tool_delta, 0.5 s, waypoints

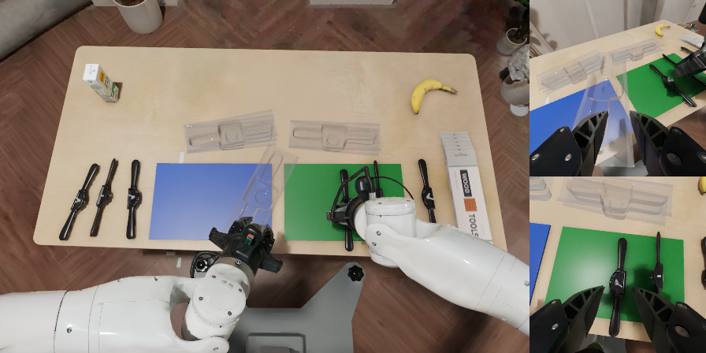R 194 780 157, -2 94 35, 100 -1 9, 42. L -26 714 108, 25 73 64, 90 7 -44, 31. Camera 854, -1 96 29, 100 1 0

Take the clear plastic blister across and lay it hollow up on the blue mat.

R501502503499499510501 L467527524520505473498
